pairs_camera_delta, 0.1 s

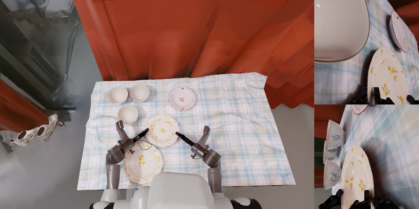R 127 184 1148, -65 -42 63, 42 49 76, 7. L -66 162 1159, 60 -41 68, 59 -35 -73, 11. Camera 1141, 0 -45 -90

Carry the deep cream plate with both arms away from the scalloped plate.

R: position x=+2 y=+0 z=-4 rotation rx=-0.5 ry=+0.0 rz=+0.0 grip=-7 | L: position x=+1 y=-1 z=-4 rotation rx=+0.2 ry=-0.3 rz=+0.1 grip=-11
